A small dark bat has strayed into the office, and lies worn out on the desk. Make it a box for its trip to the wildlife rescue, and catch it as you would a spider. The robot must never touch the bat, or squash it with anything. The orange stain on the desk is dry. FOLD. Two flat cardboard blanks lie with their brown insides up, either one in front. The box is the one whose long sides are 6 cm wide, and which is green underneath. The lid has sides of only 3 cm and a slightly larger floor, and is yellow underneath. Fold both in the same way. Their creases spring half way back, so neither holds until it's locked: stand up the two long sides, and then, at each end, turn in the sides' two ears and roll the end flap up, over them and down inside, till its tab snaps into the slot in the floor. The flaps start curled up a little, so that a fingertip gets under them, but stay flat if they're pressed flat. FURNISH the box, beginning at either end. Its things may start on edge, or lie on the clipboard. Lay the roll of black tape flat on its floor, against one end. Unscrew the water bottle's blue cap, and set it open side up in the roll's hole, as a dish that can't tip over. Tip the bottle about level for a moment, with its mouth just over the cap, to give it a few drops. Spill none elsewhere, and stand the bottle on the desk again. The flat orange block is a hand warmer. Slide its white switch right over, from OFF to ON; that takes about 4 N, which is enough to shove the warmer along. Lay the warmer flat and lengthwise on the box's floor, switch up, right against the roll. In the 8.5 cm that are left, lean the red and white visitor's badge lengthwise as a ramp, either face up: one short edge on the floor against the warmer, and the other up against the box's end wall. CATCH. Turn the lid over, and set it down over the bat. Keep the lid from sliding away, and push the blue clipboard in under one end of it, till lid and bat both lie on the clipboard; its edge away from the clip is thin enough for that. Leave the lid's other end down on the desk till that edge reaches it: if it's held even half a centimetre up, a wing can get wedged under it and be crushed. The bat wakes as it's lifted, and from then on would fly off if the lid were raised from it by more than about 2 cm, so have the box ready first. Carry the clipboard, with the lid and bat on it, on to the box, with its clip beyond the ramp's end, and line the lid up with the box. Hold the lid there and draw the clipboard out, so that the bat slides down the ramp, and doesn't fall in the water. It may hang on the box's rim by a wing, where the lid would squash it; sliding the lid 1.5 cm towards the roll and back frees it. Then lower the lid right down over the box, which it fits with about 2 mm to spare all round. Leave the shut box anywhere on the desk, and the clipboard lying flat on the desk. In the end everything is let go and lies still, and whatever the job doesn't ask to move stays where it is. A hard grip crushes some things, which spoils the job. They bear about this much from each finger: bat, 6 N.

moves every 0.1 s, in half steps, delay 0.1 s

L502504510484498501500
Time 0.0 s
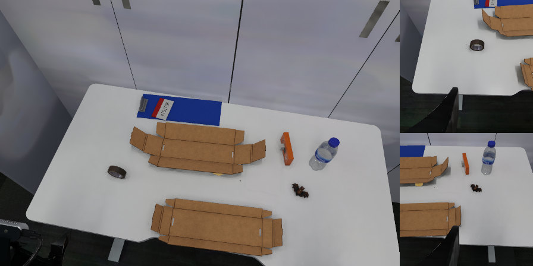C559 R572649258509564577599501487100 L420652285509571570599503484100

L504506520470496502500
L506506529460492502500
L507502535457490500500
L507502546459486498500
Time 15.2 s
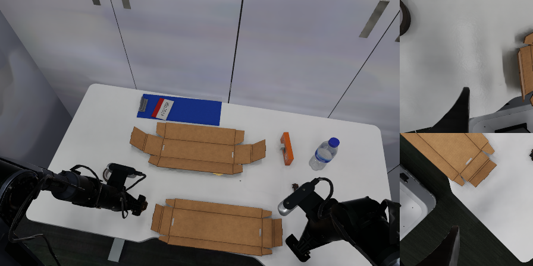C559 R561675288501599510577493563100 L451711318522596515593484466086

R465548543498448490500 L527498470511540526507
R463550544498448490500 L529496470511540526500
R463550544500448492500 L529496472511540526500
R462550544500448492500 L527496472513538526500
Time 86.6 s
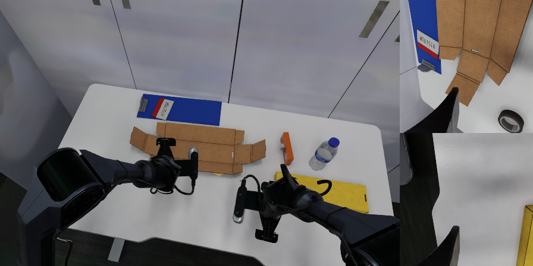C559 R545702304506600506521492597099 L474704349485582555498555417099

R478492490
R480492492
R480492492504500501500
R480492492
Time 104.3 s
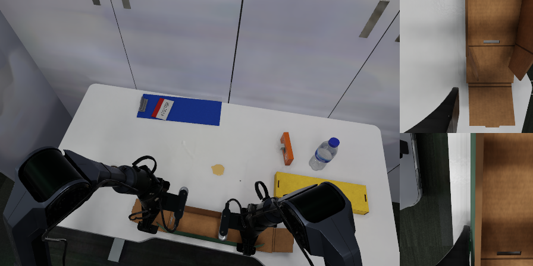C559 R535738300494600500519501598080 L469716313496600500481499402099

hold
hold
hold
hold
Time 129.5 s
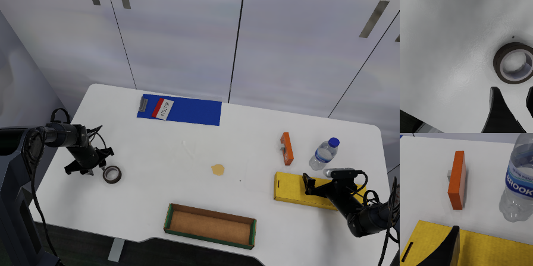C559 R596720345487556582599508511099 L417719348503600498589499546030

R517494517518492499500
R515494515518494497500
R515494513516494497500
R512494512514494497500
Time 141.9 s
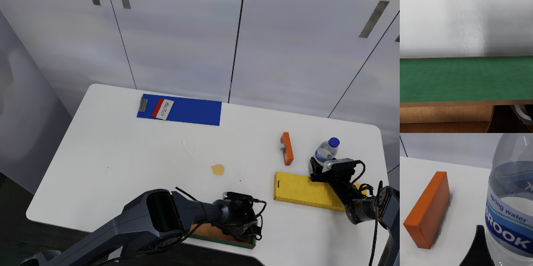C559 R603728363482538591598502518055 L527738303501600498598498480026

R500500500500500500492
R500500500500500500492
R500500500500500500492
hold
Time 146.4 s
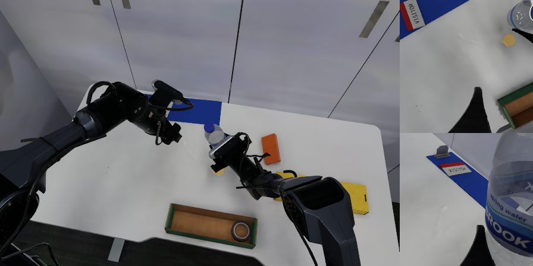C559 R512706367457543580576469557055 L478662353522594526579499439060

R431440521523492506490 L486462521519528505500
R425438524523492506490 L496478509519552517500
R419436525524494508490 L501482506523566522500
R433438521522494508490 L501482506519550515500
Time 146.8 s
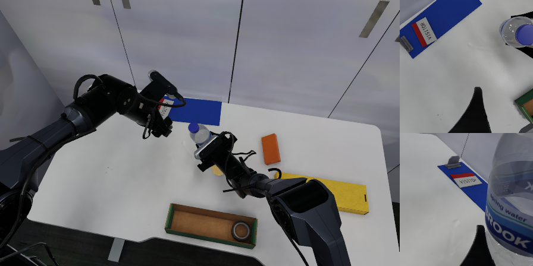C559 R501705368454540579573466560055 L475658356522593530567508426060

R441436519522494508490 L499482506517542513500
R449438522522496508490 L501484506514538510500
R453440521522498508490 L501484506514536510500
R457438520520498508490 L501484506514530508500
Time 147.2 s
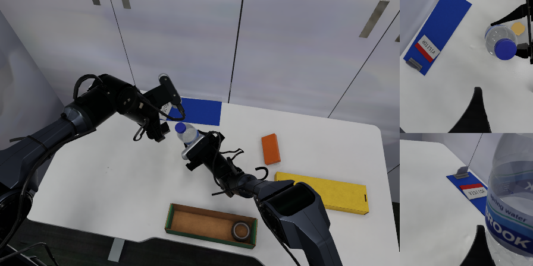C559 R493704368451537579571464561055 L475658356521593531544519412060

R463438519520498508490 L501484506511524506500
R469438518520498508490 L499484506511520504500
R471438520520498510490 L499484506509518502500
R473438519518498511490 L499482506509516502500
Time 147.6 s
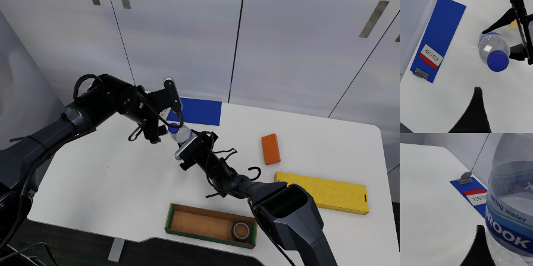C559 R488704369450536579570462561055 L475658356521593531530524408060

R471436518518498511490 L499482506509516502500
R471434518518498509490 L501484506509514502500
R477436517518498509490 L499484506517548515500
R483438517518500509490 L499484506528580527500
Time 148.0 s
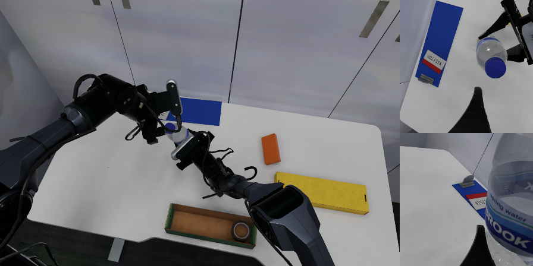C559 R485704369449535579570462561055 L475658355521593531519528406060

R489440516516500509490 L499484506534606538500
R491440518516500509490 L501484506536612540500
R489438516516500509490 L501484506536614542500
R489436518518500509490 L501486506536614542500
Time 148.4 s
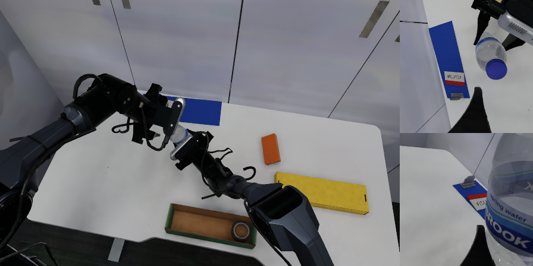C559 R485704369449534579569462561055 L475658355520592533459539418060

R491442516516500509490 L501486506526576528500
R492450512514500508490 L499486506514540512500
R495464507509500506490 L499486506506512501500
R498482502 L499486506
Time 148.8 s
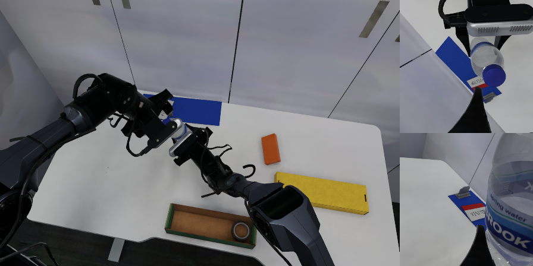C559 R484698371449528581571460559055 L475658355521591535424537447060

L501486504
R500504498 L499488504
R500506498 L499490504
R500506498 L498490502
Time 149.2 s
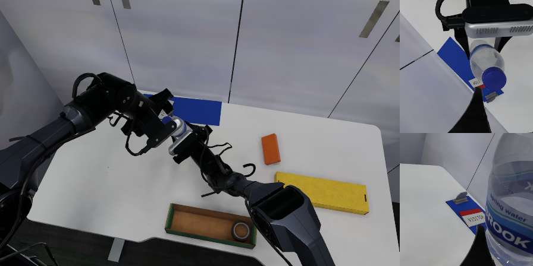C559 R483696372448526581571460558055 L475658355521591535424538448060

R500504498 L500492502
R500504498 L500494500
R502504500
R502504500
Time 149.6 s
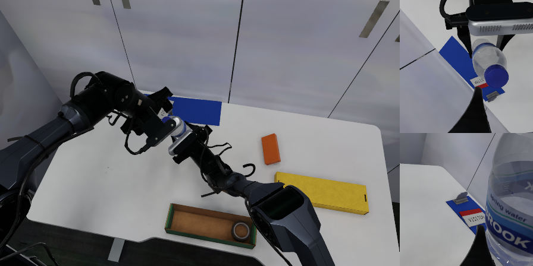C559 R483696371448526581571460558055 L475657355522591536424539448060

R502504500
R502504500
L502520510
R502504500 L504538522500498500500
L508554531500496500500
L510568533
L512572530
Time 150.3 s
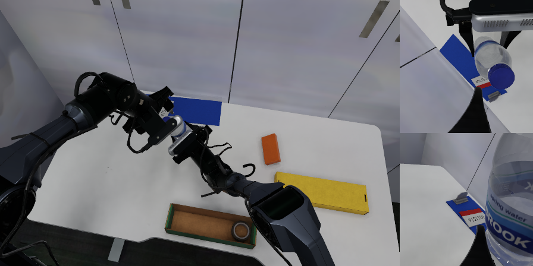C559 R483696371448526581571460558055 L476660358522590537425540448060

L513574526498496500500
L509556517
L505538507498498500492
L502524502498498500492
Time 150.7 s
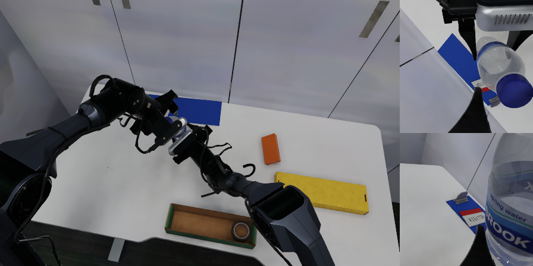C559 R483696371448526581571460558055 L477668362522590537425540447058

L500520498496498501485
L500522498496498501485
L500522498496498501485
L500518498496498501485
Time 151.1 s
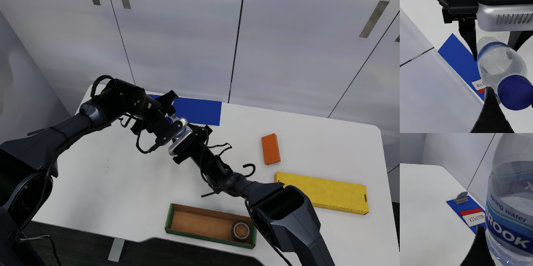C559 R483696371448526581571460558055 L478669363522590537425540447037

L500512498498500500485
L500506498500500500485
L500504500500500500485
L500502500500500500492
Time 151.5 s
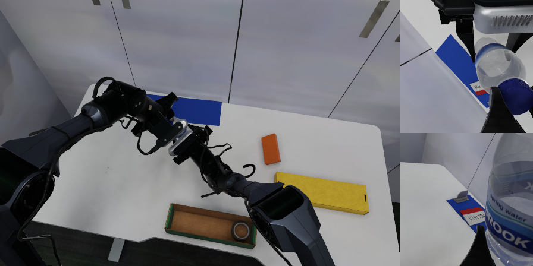C559 R483697371448527581571460558055 L477670362522590537426540446030

R500496502 L500500500500500500492
R500496502 L500502500487460484492
L500502500475418466490
L500500500467386453490
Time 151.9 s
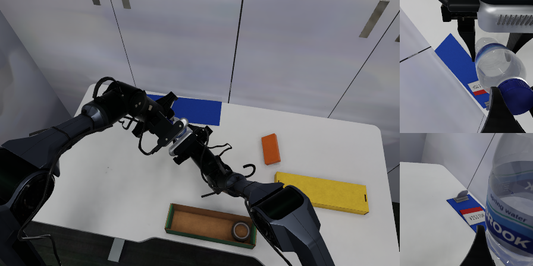C559 R484697371448527581571460558055 L478671362522591536433541438030

R498496500 L500498500464376448490
R496496501 L498498500464374448490
R496496499 L498496502464374448490
R496494499 L498494502466374449490
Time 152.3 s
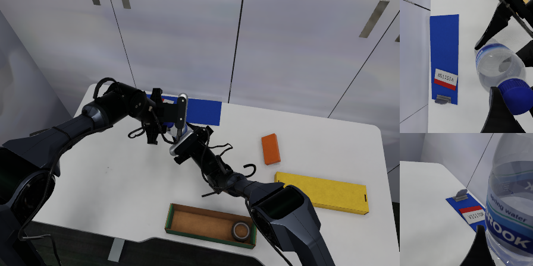C559 R484697372449527581571461558055 L478671362522592533501533406030

R494494499 L499494504466376449490
R494494499 L497492507468376451490
R494494499 L498490509468376451490
R493490497 L496490509468374449490
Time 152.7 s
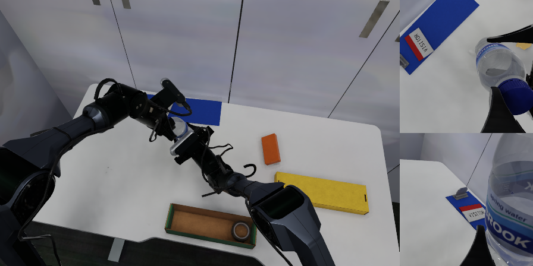C559 R485698372449528581572461558055 L478671362524592530569505428030

R491486498 L494490511468372449490
R492486500 L492490514468372451490
R494486499 L490490514468374451490
R494486499 L490490514471374453490
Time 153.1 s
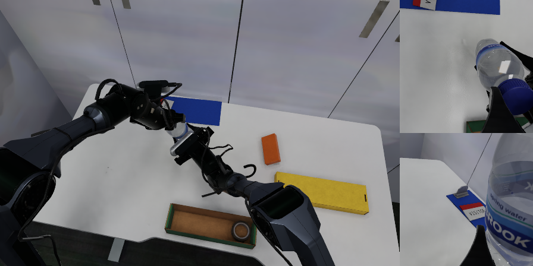C559 R485699371449529581571461558055 L479671362527592529596473494030

R496486501 L489490516471374453490
R496488501 L489492516469374453490
R498488502 L489492516469374453490
R498488502 L489494516469374453490
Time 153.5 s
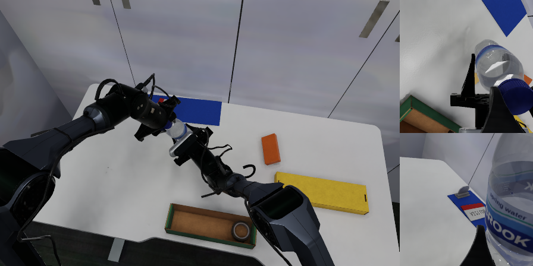C559 R484698371449528581570460559055 L478671362529590531564457564030

R505494503 L489494516469376453490
R507498505 L488484510480416469490
R505496505 L485476505491456487490
R503494506 L478452494500486498490
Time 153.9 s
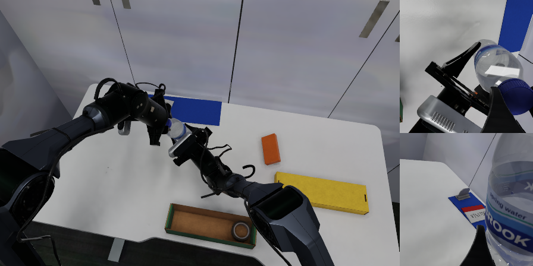C559 R483698371448528581570460559055 L478670362529589534505463593030

R503496504 L470428483
R507506503 L475440486
R513524502493502497490 L480460492
R515538501489502496490 L485478499
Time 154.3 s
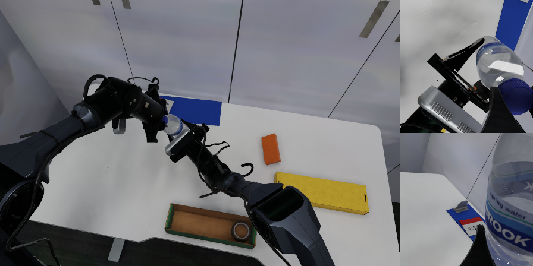C559 R481692371446522581571459558055 L476664360529589535501463593030

R514536499491502494490 L488484500
R512534498491502494490 L492482501
R503530495493500493490 L494480503505502503490
R501524494495500495490 L496482503
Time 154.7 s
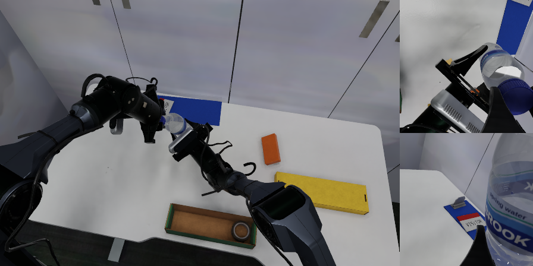C559 R483694372448524582572461557055 L474663359528590534501464593030

R497514494 L498484502
R497506494 L500492502
R495500497
R495500497
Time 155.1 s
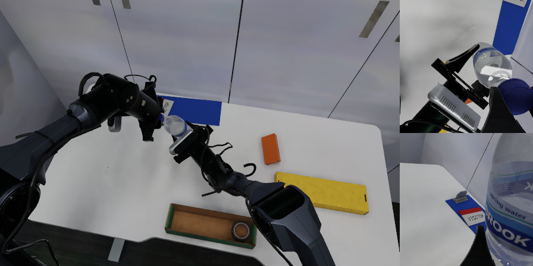C559 R484696372448527581571461558055 L474661360527589536502462593030

R495498497
hold
hold
hold
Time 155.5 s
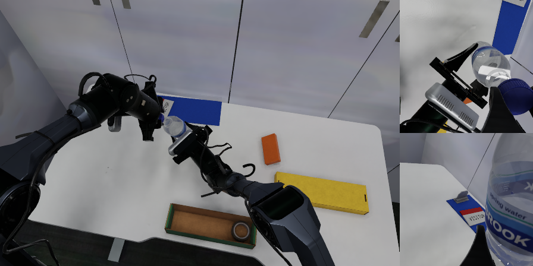C559 R483696371448527581571461558055 L474661360527589536502462593030

hold
R525516501493506505490
R549536499486510511490
R565544502483516516490
R576546506481520520490
R581546509482520522490
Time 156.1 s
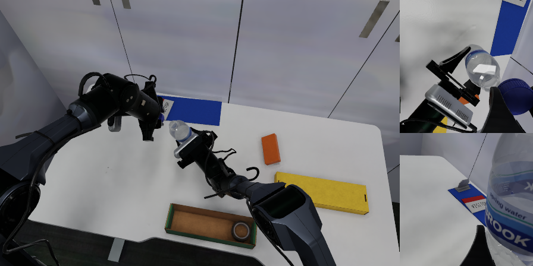C559 R489702369451532581575468558055 L474661360527589536502462593030

R577546508484520521490
R574548504484520521490
R574550502484522521490
R572548503486520521490
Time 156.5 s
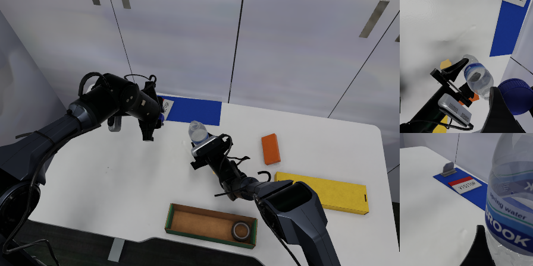C559 R501710370457536583584482551055 L474661360527589536502462593030

R574550502486522521490 L504494491508508500490
R576550502486522523490 L507488482517516503490
R576550504488522523490 L510486476523520504490
R552556504493516516490 L517484470530528507490
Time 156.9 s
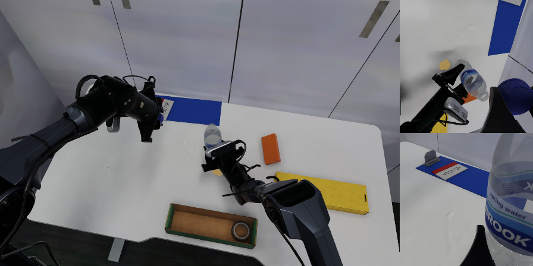C559 R511718369463539584591496542055 L473660359528588539505458591030

R529564503498508509490 L520482466534532508490
R513546504 L522480465536536507490
R503524504 L522478463538536505490
R501504506 L522478463538538505490
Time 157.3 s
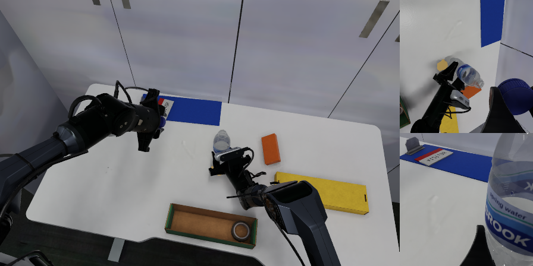C559 R517728369467541585593501536055 L476656353532581549521444580030

R503508504 L524478463538538505490
R503508504 L525478463540538505490
R502506502 L525478463539538503490
R504506501500500500540 L525478463539538503490
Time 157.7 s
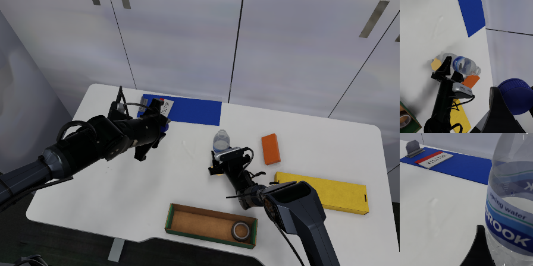C559 R516728370466539586593501536055 L478652348541571557536430562030

R504508499500500500540 L527478460539538503490
R504512497498500500533 L531478460539538501490
R507524493494500499513 L533480461537540501490
R506526491491500498500 L535482461536540499490
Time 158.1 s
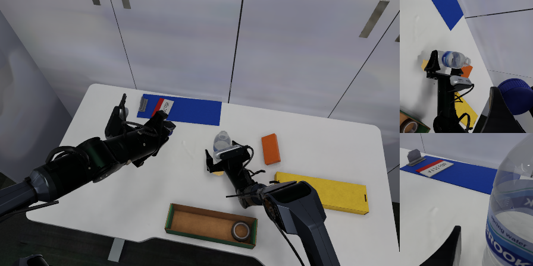C559 R516725372466536587593501536097 L482648342551559562547420538030

R506526491493500497500 L537484460537540501490
R512508465493500497500 L539486460537540501490
R520490443493500497500 L539486460535538500490
R519480450 L531490468526528499490
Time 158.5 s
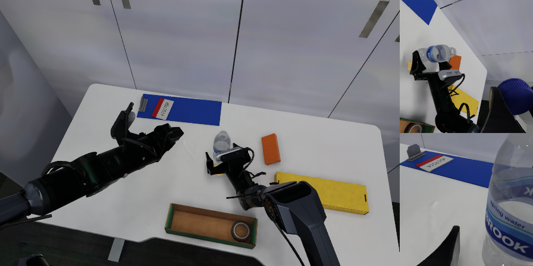C559 R517727368466539586593502536099 L487646337564548560552416512030

R520460454 L532490467526528499490
R522450447 L536490467528532499490
R518458456 L531494472522526498490
R525454461492508501500 L536496467524530497490
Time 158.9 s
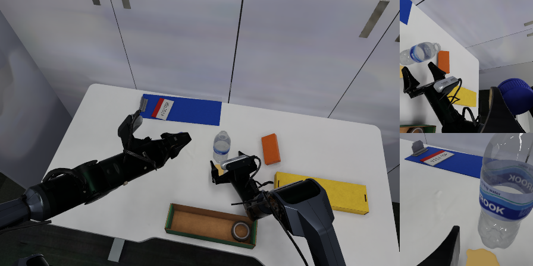C559 R521722359467540585593502536099 L492644333573540556552415492030

R531448461478518500500 L542500464526536499490
R538442456468526502500 L551504460528542499490
R541446449462530505500 L555508459528544499490
R543452445461530509500 L557510459528544497490
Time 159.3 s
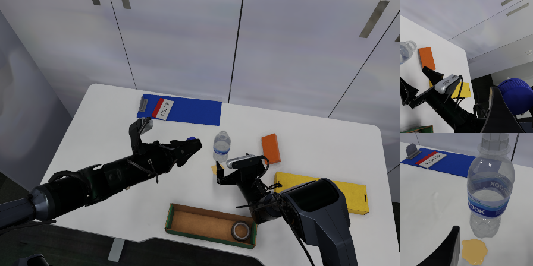C559 R525712353474549583596505527099 L499641328583531547547417470030

R542454443462532513500 L556512461528544497490
R542456443465532517500 L558510463527544493490
R540458442465532519500 L558506463525544491490
R536458442466530523500 L558500464524544487490
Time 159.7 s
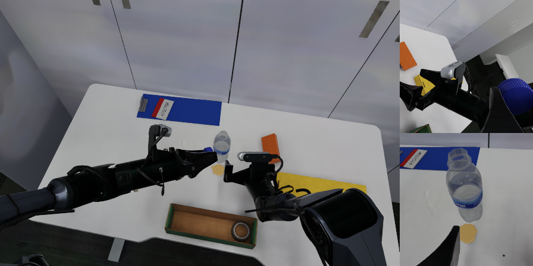C559 R532703346484562577598516508099 L508643322593524529536422448030

R536460444468530524500 L556498465524544485490
R535460447469530528500 L554498465523544481490
R535462449471530530500 L554498465523544479490
R531462449471530532500 L536498475515530485490
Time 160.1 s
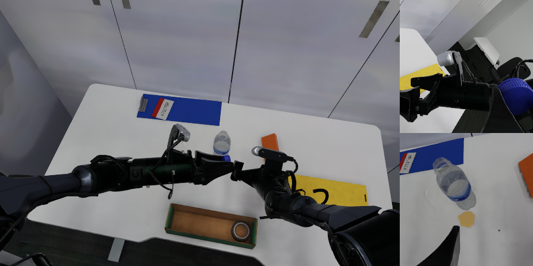C559 R537694338486571569595529488099 L517643317599514508516428433030

R527462448474530533500 L517498484508516490490
R521460449476528535492 L505498493503506495490
R515460452476526537492
R508460456477522539485
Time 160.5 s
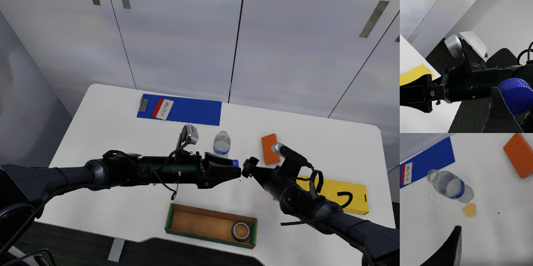C559 R541685332484576562584544469093 L520643315600510500507430428030

R504458456477520541485
R498456456480518543485
R492454457482516542485
R484454460482514544485
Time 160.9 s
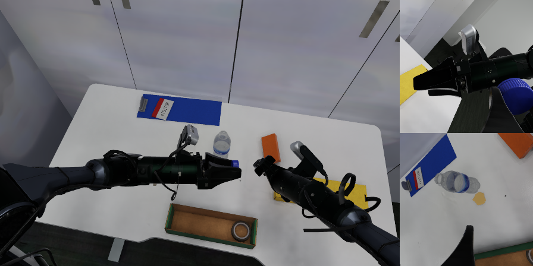C559 R542676327474578557568557454071 L521643315600509499505431428030

R480454461482512544485
R474452462482510546485
R471448465485508548490
R465444468485504550500
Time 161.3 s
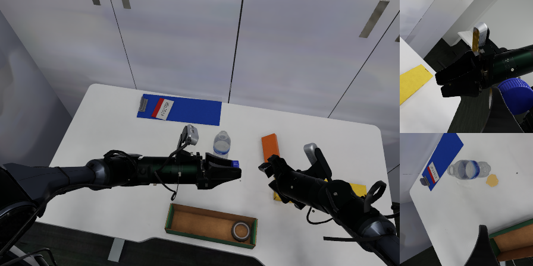C559 R540667323461574554549567444049 L521643315600509498505431428030

R461442469487502549500
R458438469487500551500
R458434471487500551500
R458434473487498551500
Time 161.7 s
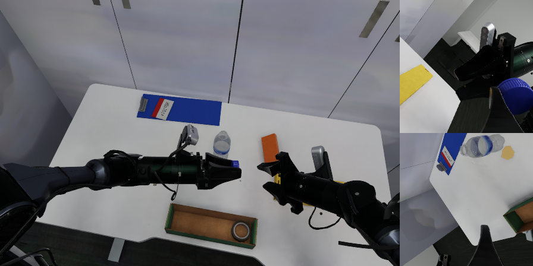C559 R536659319444566551528573437047 L521643315600509498505431428030

R458434473489496551500
R470450481495496536500
R472454483494496534500
R474456482494494532500
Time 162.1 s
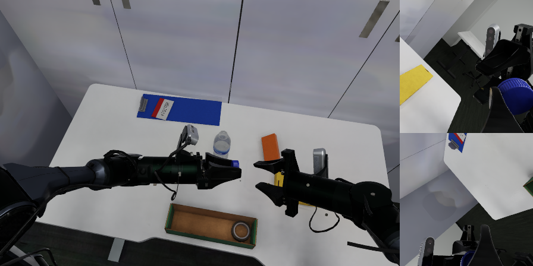C559 R531650316431554548512574433047 L521643315600509499505431428030

R472456481494494532500
R479466484496494523500
R481468487498496521500
R484470489498496521500
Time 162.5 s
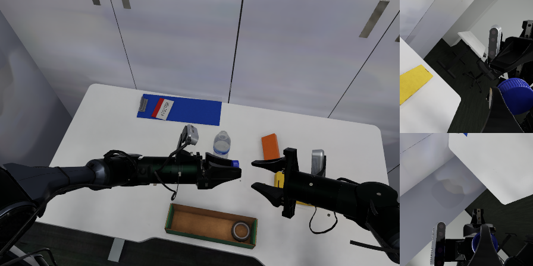C559 R529646314424546545503572431047 L521643315600509499505431428030

R483470487496496521500
R483472487496494521500
R483474487497494519500
R485474487497494519500
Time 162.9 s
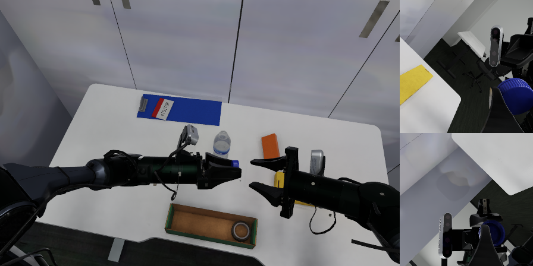C559 R527642313420540543498571430047 L521643315600509499505431428030

R486478488497496517500
R490484490496496513500
R492490491498498509500
R493492493499498506500
